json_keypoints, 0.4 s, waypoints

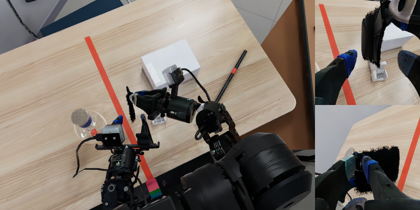R 278 -49 205, 69 69 -22, 37 -59 -71, 9. L 242 -23 162, 82 -50 -28, -42 -85 30, 56. Camera 43 -4 872, 27 -13 -95, -43 -90 0
{"right": {"points": [195.5, -132.1, 230.7, 272.5, -40.3, 215.0, 283.3, -57.4, 194.3]}, "left": {"points": [143.7, 37.1, 196.1, 225.6, -56.0, 173.9, 257.9, 9.2, 151.1]}}

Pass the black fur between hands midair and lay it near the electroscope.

{"right": {"points": [196.4, -132.9, 231.8, 274.6, -43.6, 211.4, 282.0, -55.6, 197.2]}, "left": {"points": [148.0, 35.2, 197.2, 228.4, -59.2, 175.1, 262.1, 5.5, 152.9]}}
